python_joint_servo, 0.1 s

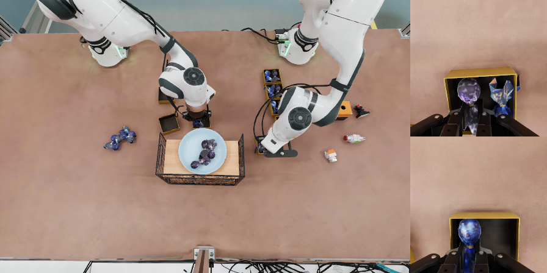R joints 32 39 20 -104 -21 140 -118, 407 -26 23, 0 -1 -100, -5 100 -1, 16. L joints -18 30 -5 -118 1 140 -24, 516 306 22, -12 0 -99, 2 -100 0, 18. Camera 825 29 934, -35 -2 -94, 0 100 -2
right.servo_j([0.566, 0.681, 0.351, -1.814, -0.366, 2.436, -2.060])
right.gripper.move(0.016)
left.servo_j([-0.321, 0.517, -0.087, -2.051, 0.019, 2.450, -0.426])
left.gripper.move(0.018)

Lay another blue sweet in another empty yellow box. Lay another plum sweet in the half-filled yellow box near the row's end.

right.servo_j([0.573, 0.685, 0.339, -1.821, -0.383, 2.466, -2.046])
right.gripper.move(0.000)
left.servo_j([-0.315, 0.520, -0.086, -2.047, 0.019, 2.452, -0.415])
left.gripper.move(0.000)
